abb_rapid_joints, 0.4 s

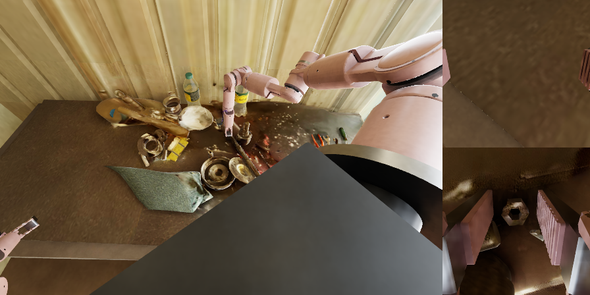R joints -48 67 72 -32 40 73 -63, 545 -424 15, 0 0 -100, 89 -46 0, 32. L joints -82 -99 94 -100 18 43 -27, 585 436 97, 76 -1 -65, 2 -100 4, 81. Torso joints 189. Base. Head -36 54. Camera 52 -36 791, 47 -33 -82, -58 -81 0
T_ROB_R: MoveAbsJ [-48.0,66.7,71.9,-32.0,40.3,72.8,-62.7], vmax, fine, tool0;
T_ROB_R: g_MoveTo 32.0;
T_ROB_L: MoveAbsJ [-81.7,-99.1,94.4,-99.7,18.5,42.7,-26.5], vmax, fine, tool0;
T_ROB_L: g_MoveTo 81.4;
Set_torso [189.0];
Set_base [0.0,0.0,0.0];
Set_head [-35.5,54.4];

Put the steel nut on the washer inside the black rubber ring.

T_ROB_R: MoveAbsJ [-48.0,66.7,71.9,-32.0,40.3,72.9,-62.7], vmax, fine, tool0;
T_ROB_R: g_MoveTo 12.3;
